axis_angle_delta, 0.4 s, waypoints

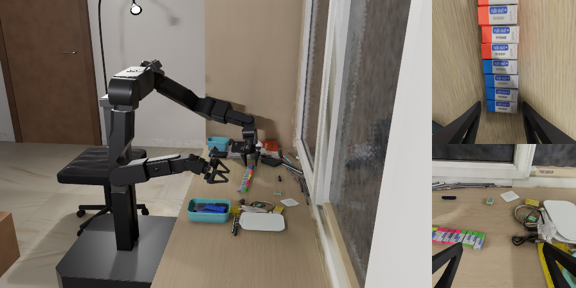R 446 -236 105, 94 -1 -34, 0 -100 3, 99. L 553 111 16, 8 -19 -98, -98 16 -11, 50. Camera 545 -1772 813, -9 94 -34, 100 9 0

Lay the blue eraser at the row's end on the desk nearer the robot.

right position: 0.0 -0.2 -0.1
left position: 0.1 -0.1 0.0; rotation: 0.00 0.73 0.68 0.6; gripper: 2.7
